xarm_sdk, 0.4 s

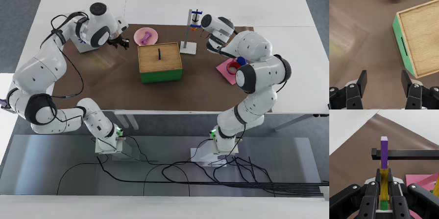R 633 -416 230, 42 -61 -67, -82 -58 1, 13. L 426 280 315, 23 -5 -97, -18 -98 0, 58. Camera -310 20 1193, 36 -1 -93, 1 -100 1
right.set_servo_cartesian([632.7, -415.6, 229.8, 179.3, -47.7, -54.3])
right.set_gripper_position(120)
left.set_servo_cartesian([425.8, 280.3, 315.1, 179.7, -13.8, -10.3])
left.set_gripper_position(558)

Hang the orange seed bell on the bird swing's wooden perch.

right.set_servo_cartesian([625.7, -426.1, 222.7, 179.7, -67.3, -54.8])
right.set_gripper_position(2)
left.set_servo_cartesian([425.6, 280.3, 315.1, 179.6, -13.8, -10.3])
left.set_gripper_position(554)
